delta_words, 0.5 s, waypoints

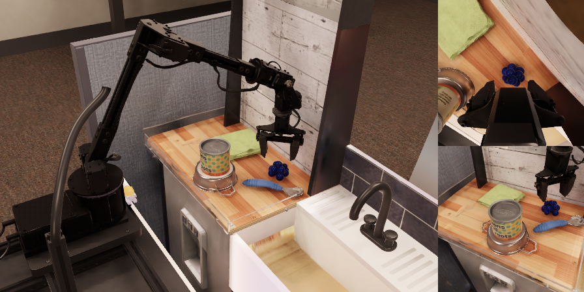R 126 564 859, -1 100 -1, 98 1 -19, 50. Camera 630, 0 54 84, 100 0 0

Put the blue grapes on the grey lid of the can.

R right 3 down 8 cw 1 open 1
